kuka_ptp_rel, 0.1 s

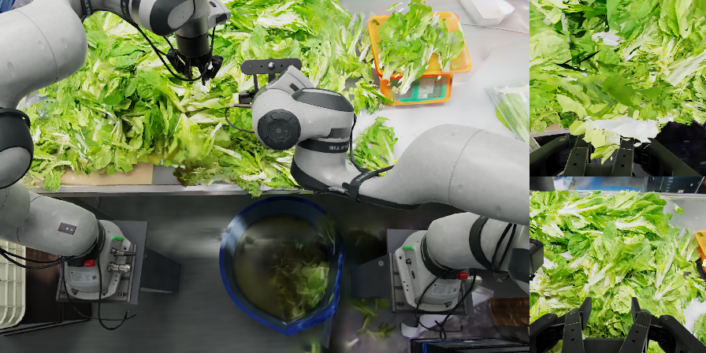R joints 8 -14 53 -132 -35 141 82, 340 -4 334, 64 6 -76, 9 -100 -1, 57. L joints -13 1 -22 -117 -5 106 -25, 394 180 281, -22 5 -98, -14 -99 -2, 32. Camera -152 -13 1193, 31 1 -95, 3 -100 0

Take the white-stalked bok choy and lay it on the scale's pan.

R: PTP_REL {A1 -0.07, A2 -0.10, A3 0.08, A4 -0.04, A5 0.10, A6 0.00, A7 -0.05}
R: GRIP(56.1)
L: PTP_REL {A1 -1.74, A2 3.67, A3 -0.48, A4 4.66, A5 0.65, A6 -0.61, A7 -4.27}
L: GRIP(30.3)
